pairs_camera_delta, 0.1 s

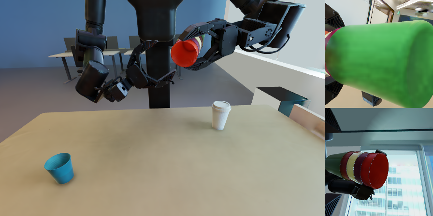R 28 -179 492, 84 -48 -27, 55 77 33, 103. L 57 -155 430, -92 36 -14, 18 71 68, 76. Camera 466, -3 -89 -45

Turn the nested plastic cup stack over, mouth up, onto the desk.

R: position x=+4 y=-3 z=+2 rotation rx=+1.0 ry=-0.3 rz=-1.8 | L: position x=-8 y=-4 z=-5 rotation rx=-0.8 ry=+1.5 rz=+0.2 grip=-12
